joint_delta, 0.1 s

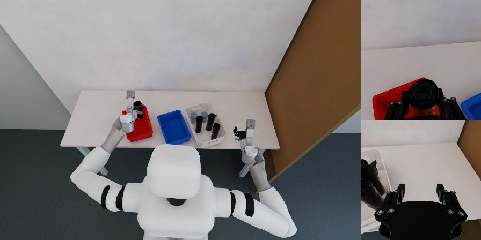R joints -14 50 7 -123 66 36 -32, 481 -356 205, 88 -7 -47, -7 -100 0, 57. L joints -37 49 35 -102 -80 35 43, 607 285 242, 87 3 -50, 3 -100 -1, 40. Camera -167 -27 1236, 56 3 -83, 5 -100 0

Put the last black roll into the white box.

R500500500500500500500501 L489465523451492526523487
